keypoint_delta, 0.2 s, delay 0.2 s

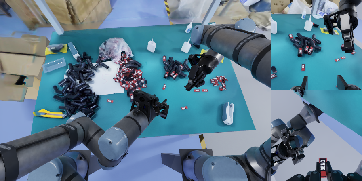R 240 579 259, -65 18 -74, 55 78 -30, 13. L 103 570 200, 55 56 62, 83 -27 -49, 51. Camera 761, 0 92 39, 100 0 0

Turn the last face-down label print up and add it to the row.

R525495516519595522515560525 L435496544454582442433571427
